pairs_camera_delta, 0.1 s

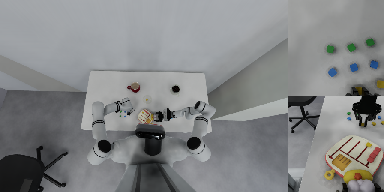R 108 194 1238, -70 21 68, 1 -95 31, 52. L -129 146 1265, 0 30 95, 18 -94 30, 12. Camera 1264, 0 -30 -95

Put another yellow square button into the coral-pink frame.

R: position x=+0 y=+0 z=+0 rotation rx=+0.1 ry=+0.0 rz=-0.1 grip=-6 | L: position x=-1 y=-4 z=-11 rotation rx=+0.1 ry=-0.2 rz=+0.1 grip=-9
